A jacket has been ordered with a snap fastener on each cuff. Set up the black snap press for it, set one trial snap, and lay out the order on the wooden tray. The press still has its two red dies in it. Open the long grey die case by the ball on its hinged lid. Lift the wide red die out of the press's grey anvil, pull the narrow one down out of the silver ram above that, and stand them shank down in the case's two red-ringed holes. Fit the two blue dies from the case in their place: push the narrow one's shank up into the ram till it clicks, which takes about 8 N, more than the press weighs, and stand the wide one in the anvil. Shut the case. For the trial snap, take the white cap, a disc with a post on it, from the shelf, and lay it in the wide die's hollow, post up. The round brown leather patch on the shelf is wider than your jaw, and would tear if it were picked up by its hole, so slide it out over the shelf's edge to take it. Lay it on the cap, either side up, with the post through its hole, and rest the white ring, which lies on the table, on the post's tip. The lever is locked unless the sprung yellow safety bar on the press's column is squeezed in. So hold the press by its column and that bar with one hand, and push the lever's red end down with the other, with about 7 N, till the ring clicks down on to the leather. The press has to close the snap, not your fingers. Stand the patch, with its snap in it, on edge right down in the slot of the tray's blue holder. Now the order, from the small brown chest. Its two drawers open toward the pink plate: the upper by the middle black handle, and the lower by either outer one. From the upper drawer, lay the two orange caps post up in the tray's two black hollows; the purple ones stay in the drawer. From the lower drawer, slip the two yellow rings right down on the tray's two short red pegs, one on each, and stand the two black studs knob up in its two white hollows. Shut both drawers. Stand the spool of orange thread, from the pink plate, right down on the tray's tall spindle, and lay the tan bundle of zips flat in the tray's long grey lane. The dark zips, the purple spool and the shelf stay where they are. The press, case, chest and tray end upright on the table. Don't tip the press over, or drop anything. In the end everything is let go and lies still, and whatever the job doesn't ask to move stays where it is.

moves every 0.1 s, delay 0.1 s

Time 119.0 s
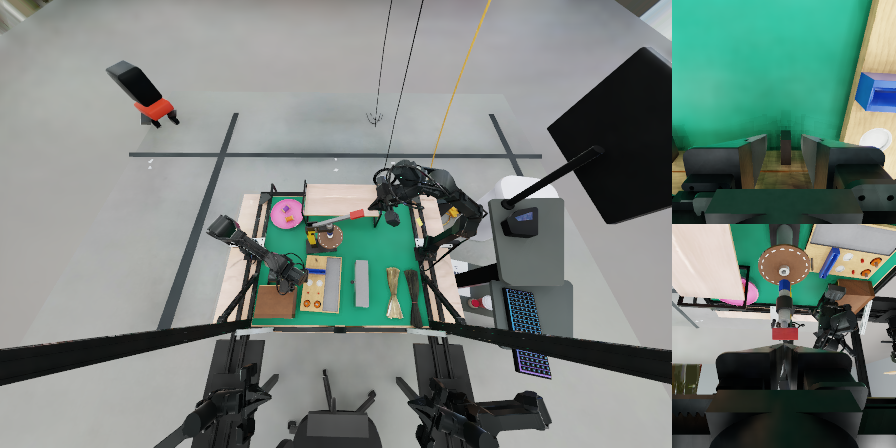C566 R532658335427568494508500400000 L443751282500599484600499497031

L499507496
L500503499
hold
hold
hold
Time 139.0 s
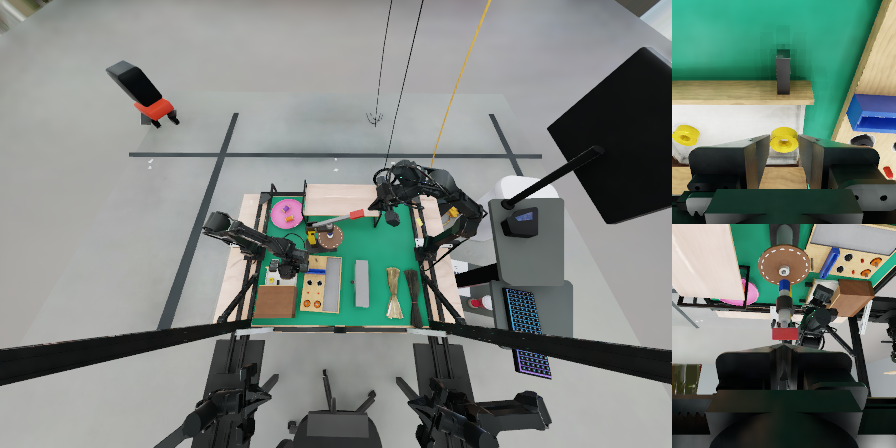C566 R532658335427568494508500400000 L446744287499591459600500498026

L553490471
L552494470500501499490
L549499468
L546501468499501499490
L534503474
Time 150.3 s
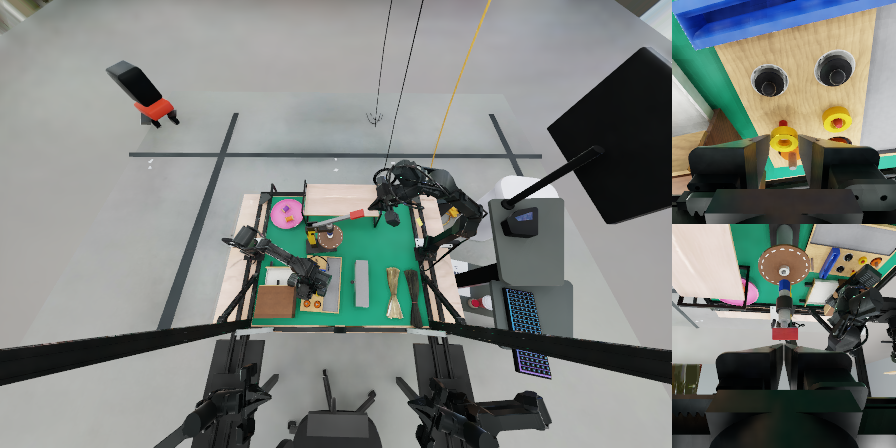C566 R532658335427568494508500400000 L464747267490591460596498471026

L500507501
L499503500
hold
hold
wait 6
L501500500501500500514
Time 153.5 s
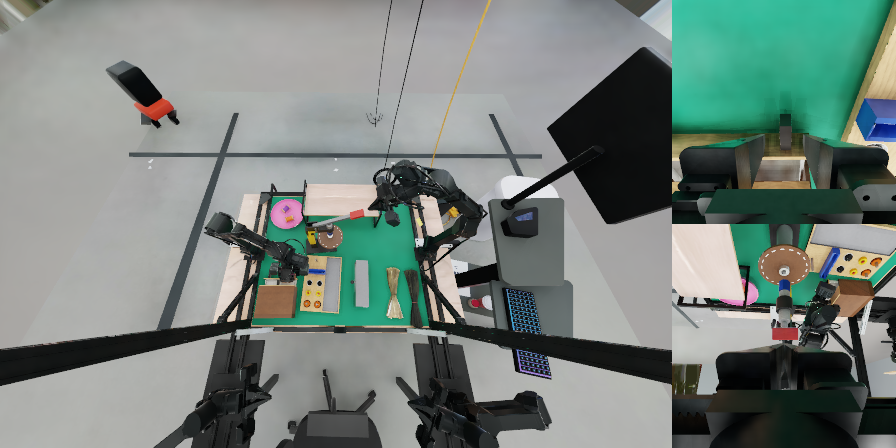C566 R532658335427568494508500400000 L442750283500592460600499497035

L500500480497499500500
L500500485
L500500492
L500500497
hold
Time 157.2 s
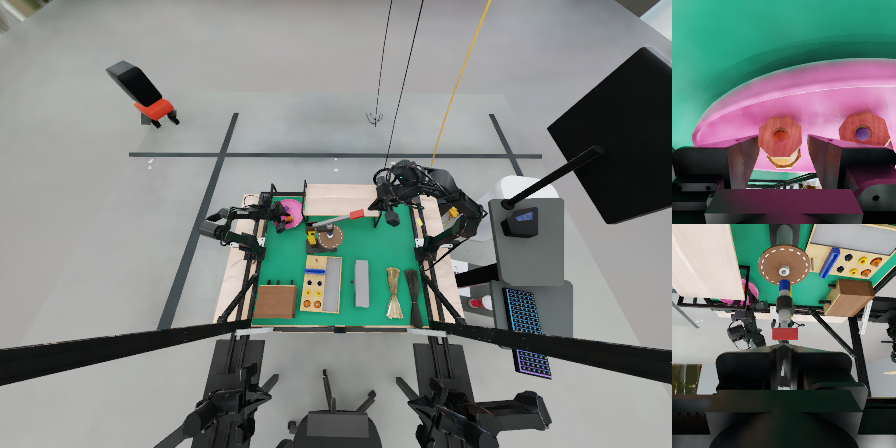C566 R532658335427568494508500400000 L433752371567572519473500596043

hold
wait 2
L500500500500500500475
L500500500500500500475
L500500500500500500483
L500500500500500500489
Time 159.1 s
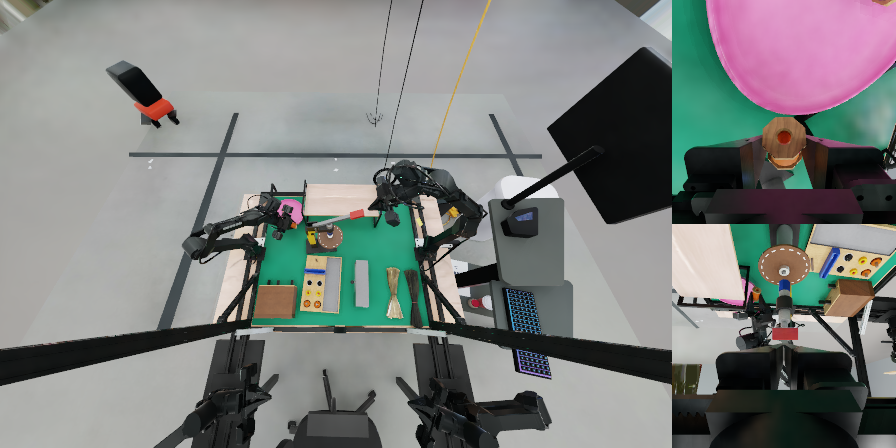C566 R532658335427568494508500400000 L442739353556582512547457577030

L505491474523533509490
L504491475523533508490
L503491477523532507490
L503490478523533506490
L504490479524533506490
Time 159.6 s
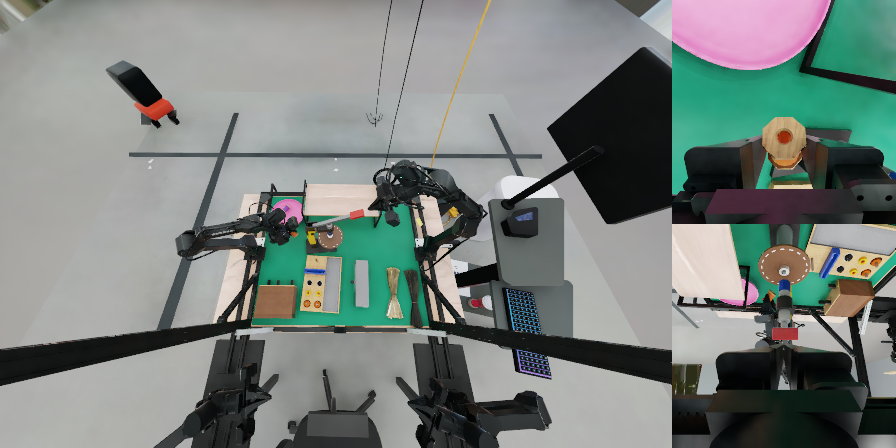C566 R532658335427568494508500400000 L444735341552584514583446517030

L506489480524533505490
L508490480524532504490
L510490481524532504490
L516491479525532503490
L521493478525532503490
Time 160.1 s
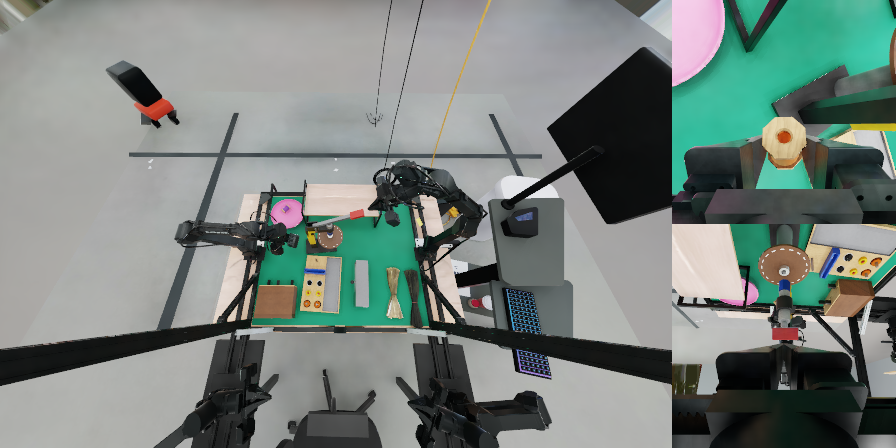C566 R532658335427568494508500400000 L448730330555582518576460449030

L532498472526531502490
L541503468526530501490
L546507462524528500490
L547508460523526499490
L538504469516517498490
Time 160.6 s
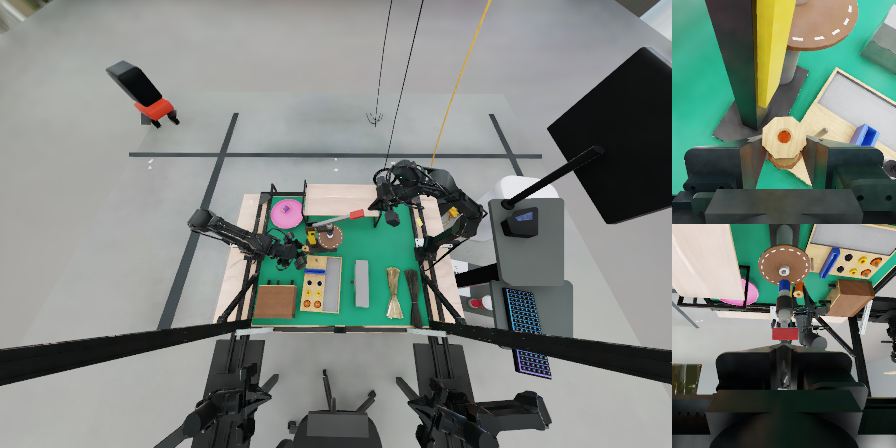C566 R532658335427568494508500400000 L468732313564574521539493408030

L529500479509510498490
L515499490503504498490
L505500496
hold
hold
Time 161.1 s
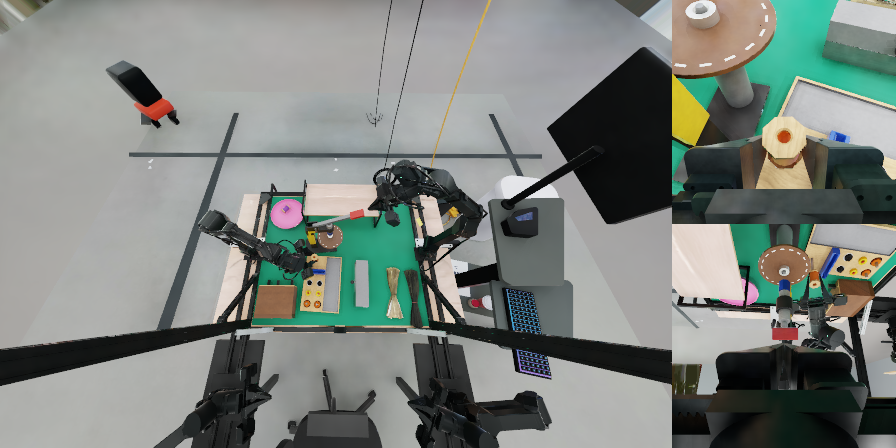C566 R532658335427568494508500400000 L476732308568571521530500405030

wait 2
L501505500
L502511501
L501519501
L500525500
L499527500
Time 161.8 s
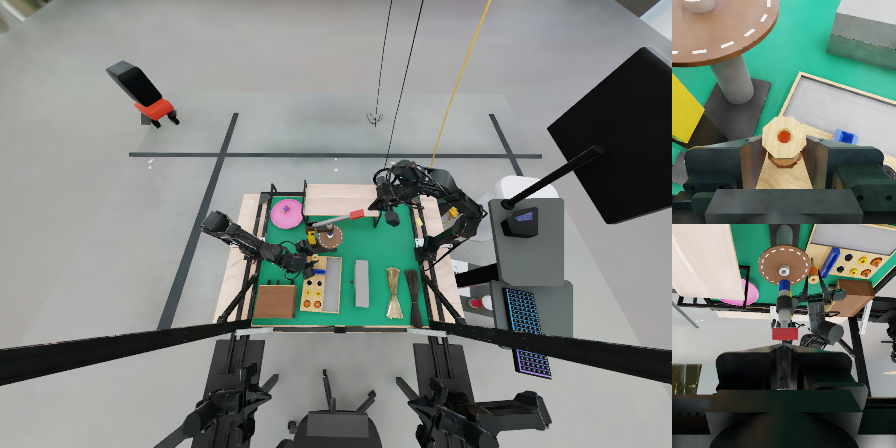C566 R532658335427568494508500400000 L476737308568571521531500405030

L500526500
L499516500
L500505500
hold
hold
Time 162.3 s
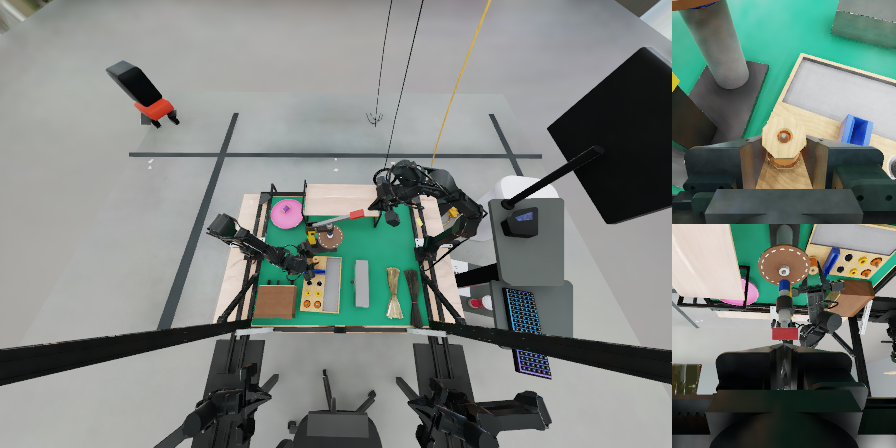C566 R532658335427568494508500400000 L476746308568571521530500405030

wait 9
R500500501500501500540 L500500500500499500514
R500500500500500500540 L499501500500499500512
R500500500500500500537 L500500500500500500510
R500500500500500500517
R500500500500500500505
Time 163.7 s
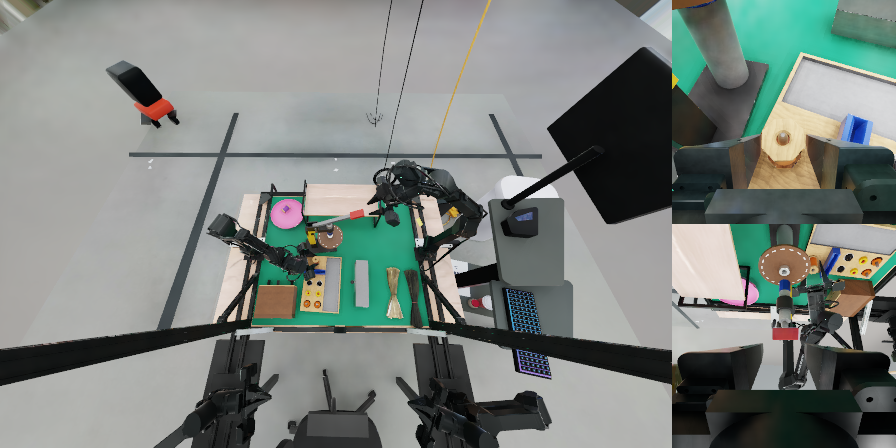C566 R532658335427568494507500400042 L476746308567571521531500405041

hold
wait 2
R502510489500495499500 L493487498
R505520478501490498500 L487474496
R510534464502483497500 L472467493
R515542457503479497500 L458466492500499501500
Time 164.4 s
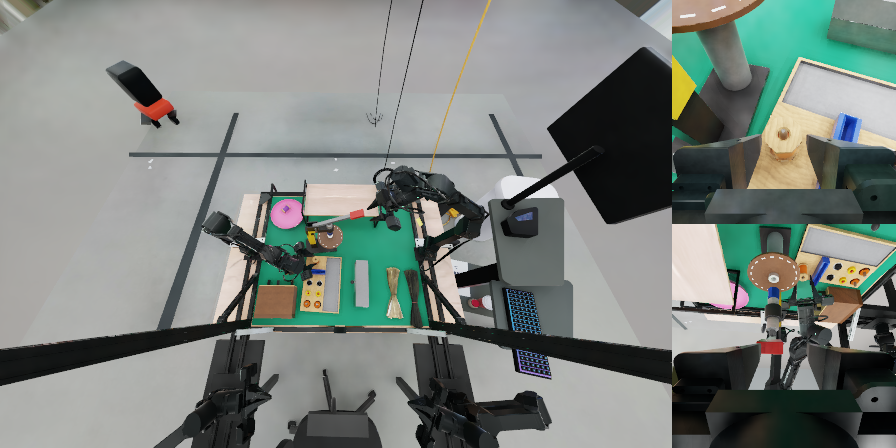C566 R534665327429570486519500402045 L470737306568571521530500405041

R519548455503477497500 L446468498
R521549457503478497500 L440471505
R519551459503478498500 L451479509
R518552459503478498500 L464485511501500500500
R516553459502478499500 L483493508
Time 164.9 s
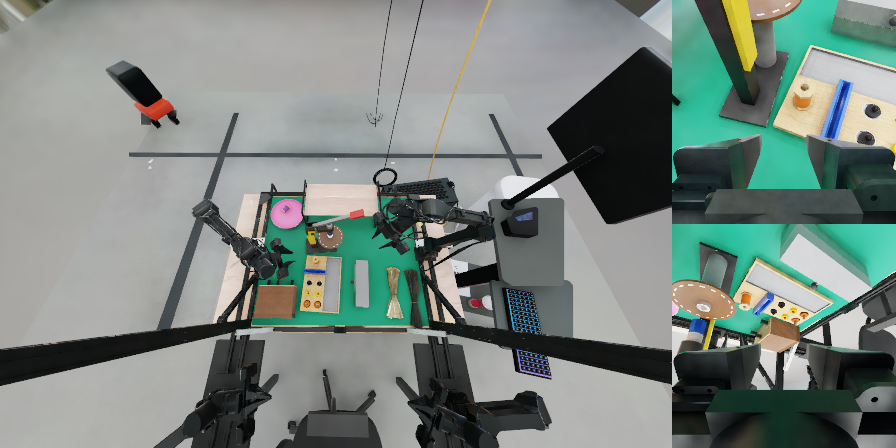C566 R543690305443574464556503417045 L446724308567571522531500405041

R516553460502478499500 L495498502
R516553460502478499500
R517553459502478500500
R519553459502478500500
R520552460501478500500
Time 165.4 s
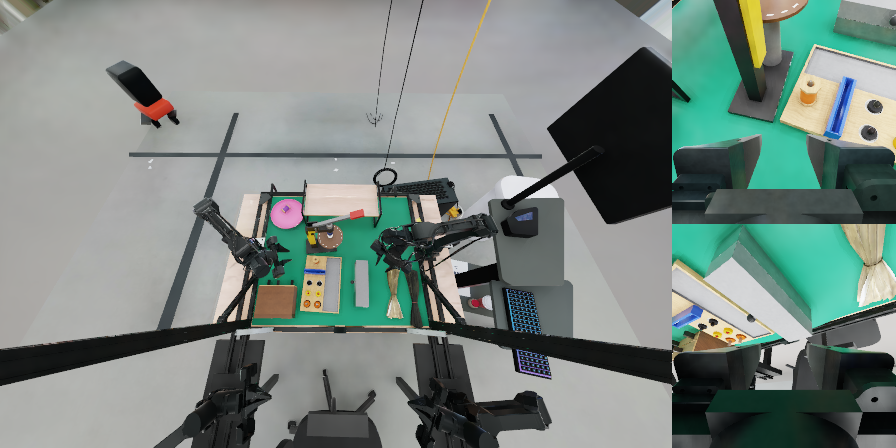C566 R551714287459576449581505441045 L445723309567571522531500405041

R523551460501478500500
R526550460501478500500
R532548464501479500500
R535546468501479501500
R531536478501484500500
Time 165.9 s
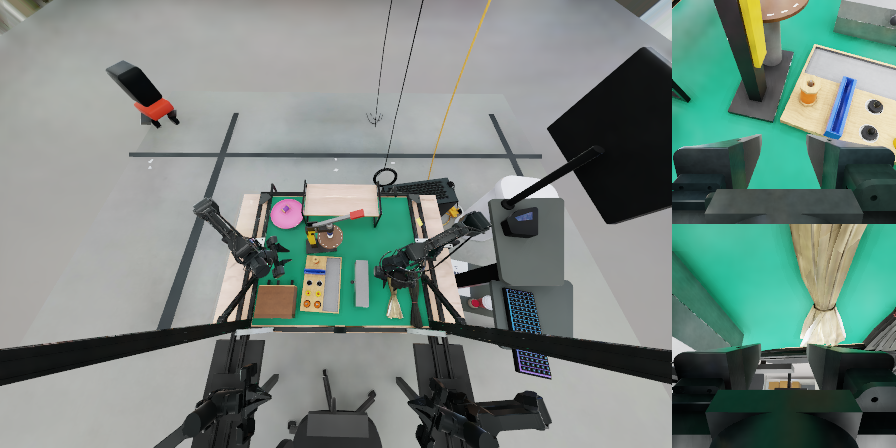C566 R566741266482577438598506479045 L445723309567571522531500405041

R524525485501488500500
R512512494500494500500
R505504498
hold
hold
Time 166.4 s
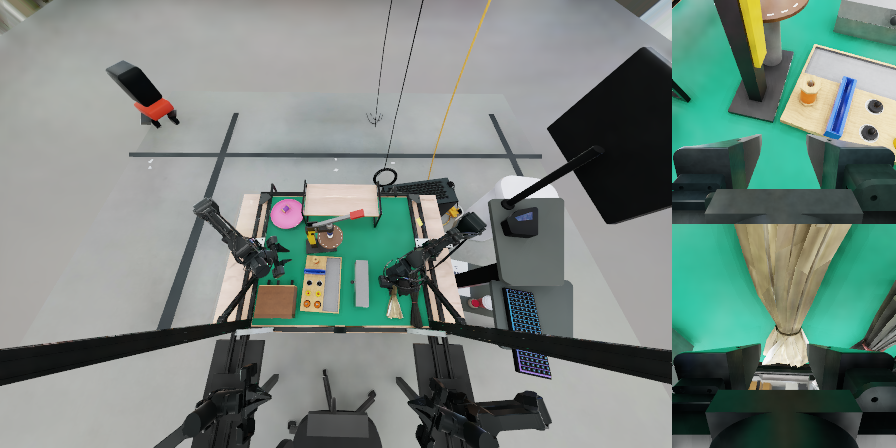C566 R572747262489577437599506490045 L445723309567571522531500405041

hold
hold
R500507500
R500514500
R500516500
R500515500
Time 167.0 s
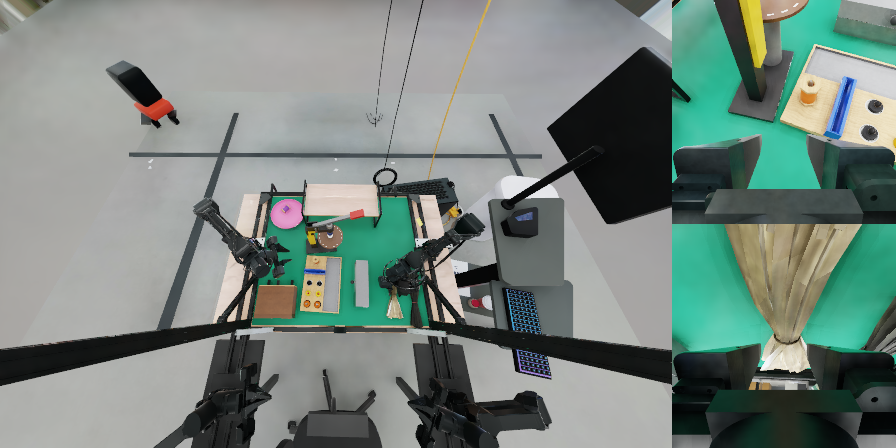C566 R572750262489577437599506490045 L445723309567571522531500405041

R501510500
R500503500
hold
hold
hold
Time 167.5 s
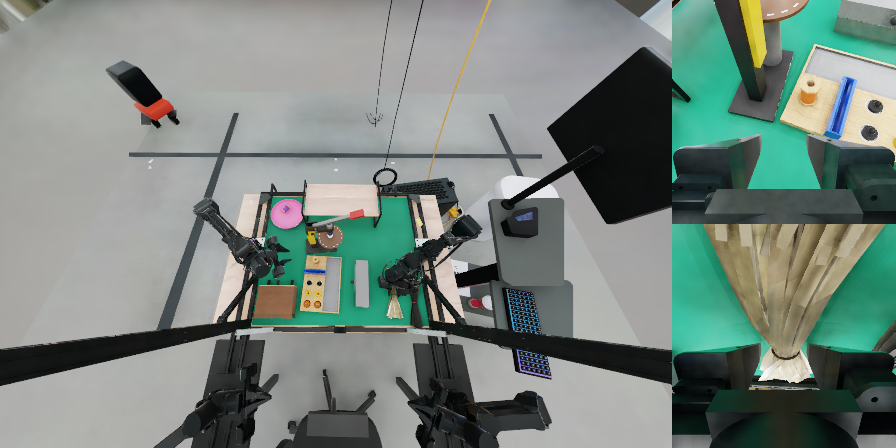C566 R572754263489577437599506490045 L445723309567571522531500405041

hold
R500500500500500500463
R500500500500500500463
R500500500500500500474
R500500500500500500486
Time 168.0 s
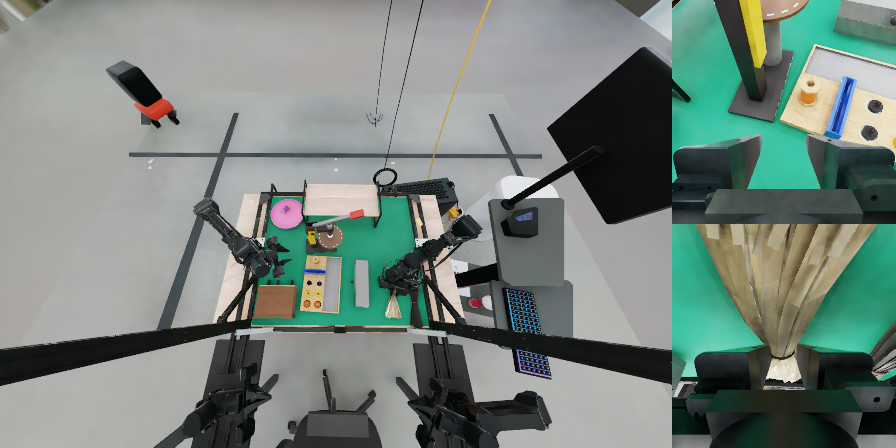C566 R572754263489577437599506490022 L445723309567571522531500405041

R500500500500500500486
R500500500500500500486
R497487500
R494474499
R475465500501497503490
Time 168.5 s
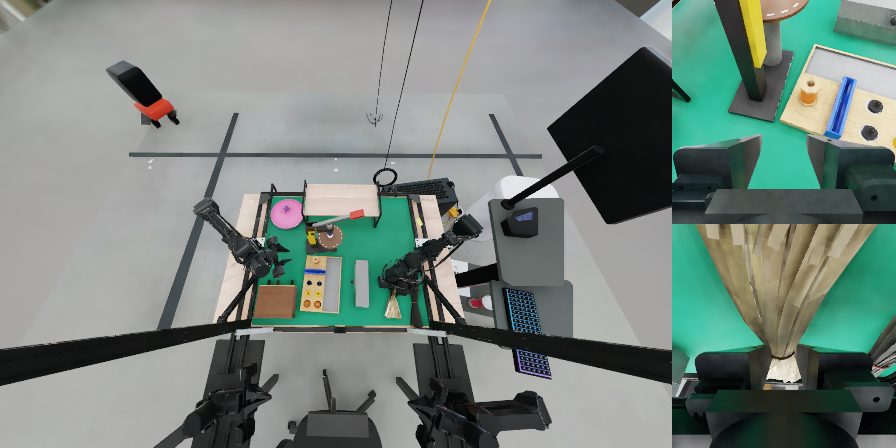C566 R571749263489577437599506490022 L445723309567571522531500405041

R458462501501495505490
R447461504501495506490
R446464507501495505490
R442470508501497503490
R439474507501498502490
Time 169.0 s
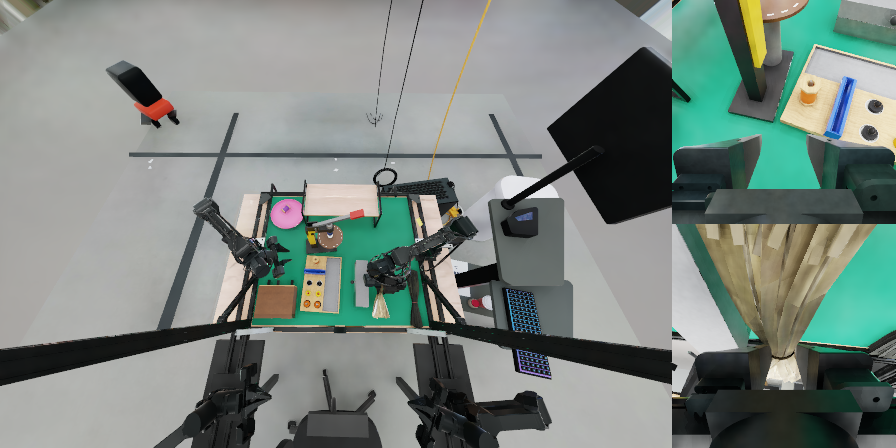C566 R546731265488577438599514498022 L445723309567571522531500405041

R436485507
R435493508500500500490
R435505509499502498490
R435513509499503497490
R440523511499503496490
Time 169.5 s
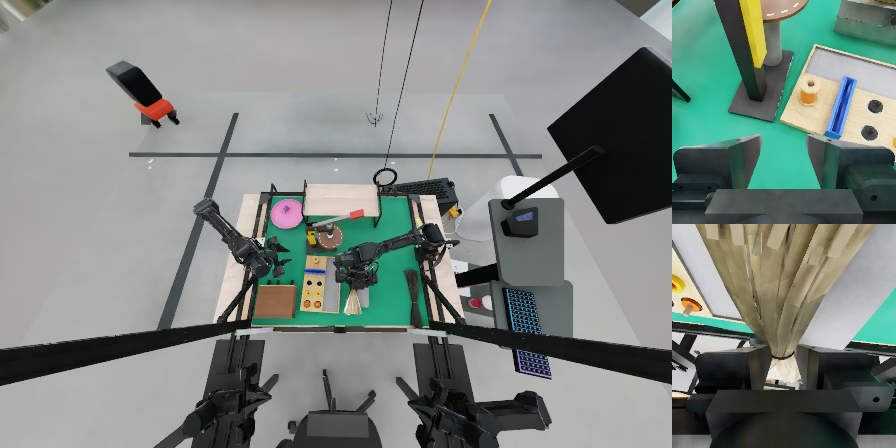C566 R513730269488577438599511495022 L445723309567571522531500405041

R445530512499503496490
R460528511499502497490
R472522509499502498490
R487511504
R495504501
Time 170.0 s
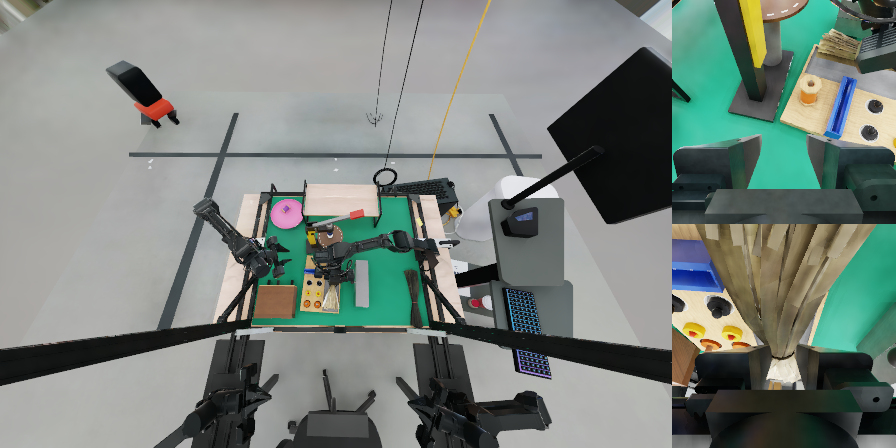C566 R495742274490577437599507492022 L445723309567571522531500405041

hold
hold
hold
hold
R501507499
R501514500
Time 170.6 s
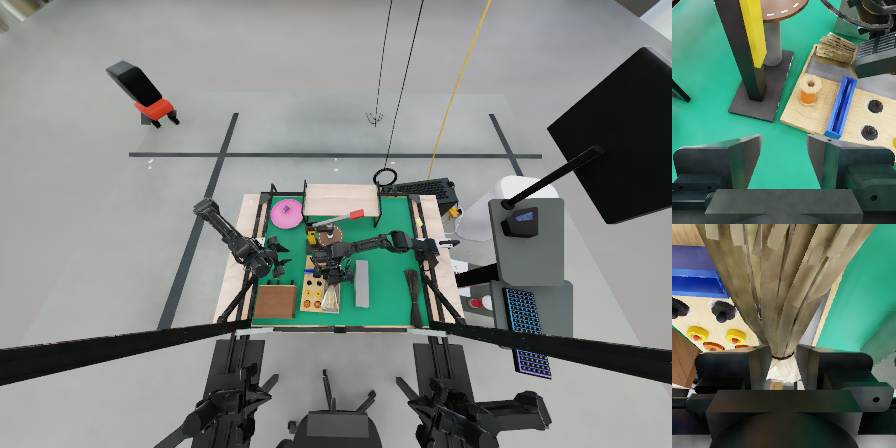C566 R495743274489577437599507491022 L445723309567571522531500405041

R501518500
R500516499
R500509499
R500504500
hold
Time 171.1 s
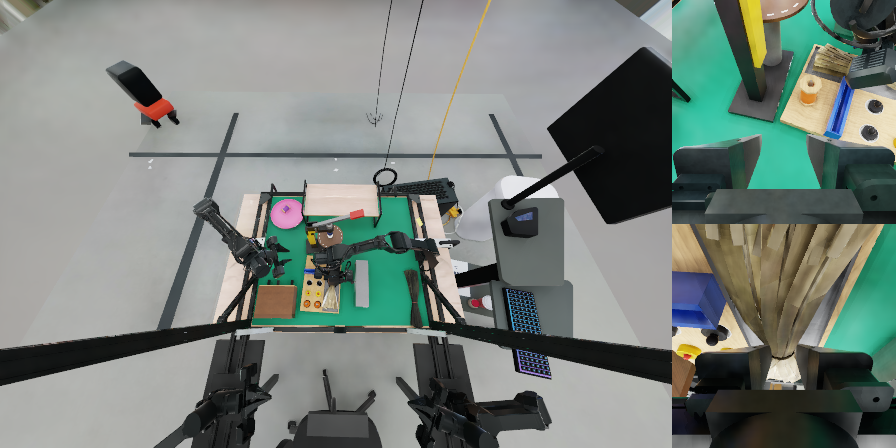C566 R495749274490577437599506492022 L445723309567571522531500405041

hold
hold
R500500500500500500518
R500499500500500500518
R500500500500500500515
hold
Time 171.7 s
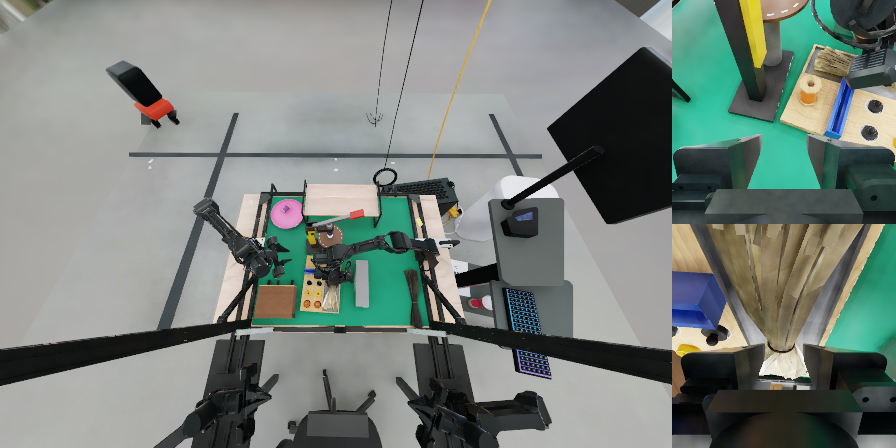C566 R495749274490577437599507492038 L445723309567571522531500405041

hold
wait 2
R502488508501500501500
R503476517
R509460516503501511500
R514451510504502520500
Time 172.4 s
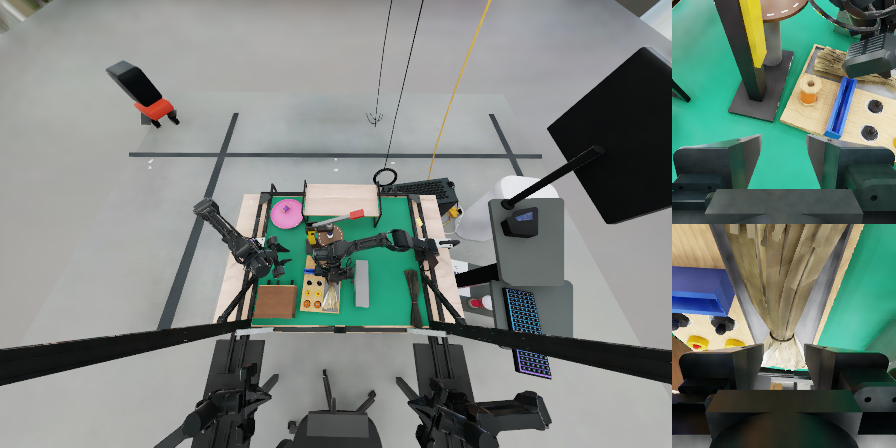C566 R497740279486577438599511491039 L445723309567571522531500405041

R521448504505503525500
R527451505504505525500
R534458508503506526500
R538463510503506526500
R540472515502507526500
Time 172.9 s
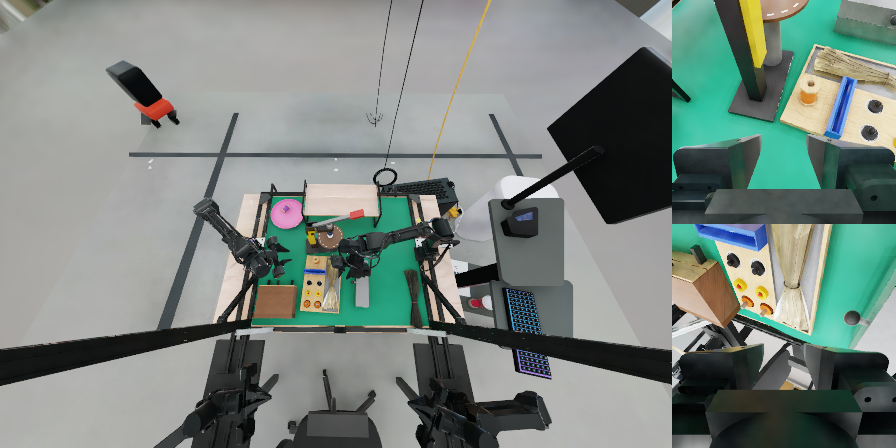C566 R511716282448566446583554487039 L445723309567571522531500405041

R540478518501507527500
R536490528502509529500
R531498536503510530500
R516510548506511527500
R503517557510511524500
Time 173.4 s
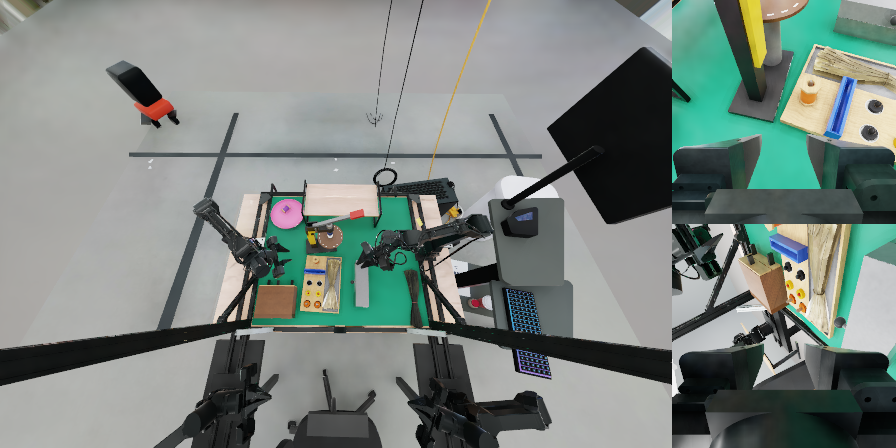C566 R527712297415535459545587480039 L445723309567571522531500405041

R490516562513513522500
R483515563514514520500
R475510556512513518500
R471508551511513517500
R473508537508510514500
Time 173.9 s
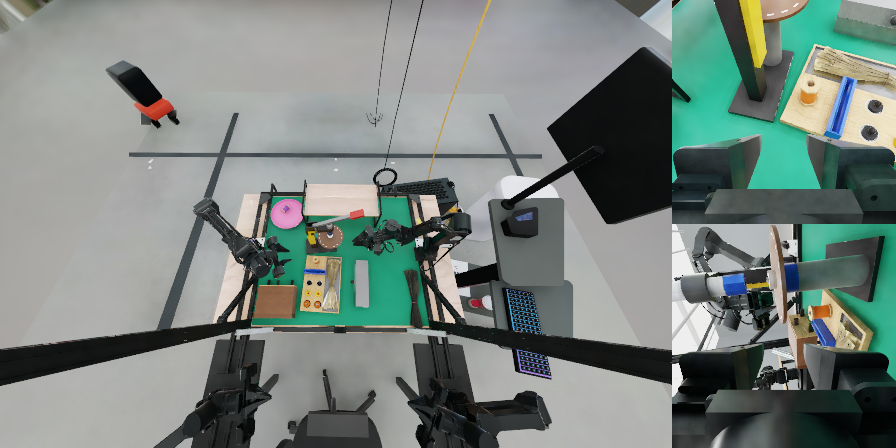C566 R519718324402512482513599493039 L445723309567571522531500405041

R477508529506509512500
R487505514502504506500
R495502504
hold
hold
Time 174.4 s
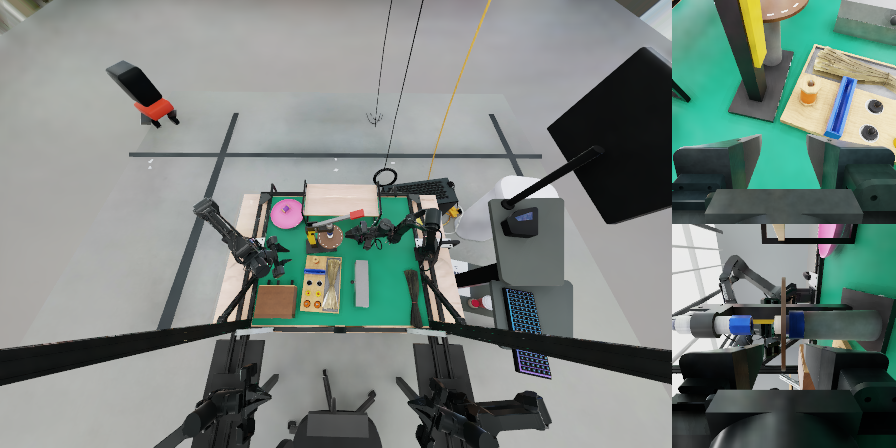C566 R511720333400500492500600499039 L445723309567571522531500405041

hold
hold
R497500500500500500487
R494500500500501500487
R488499499500501500491
R483499499
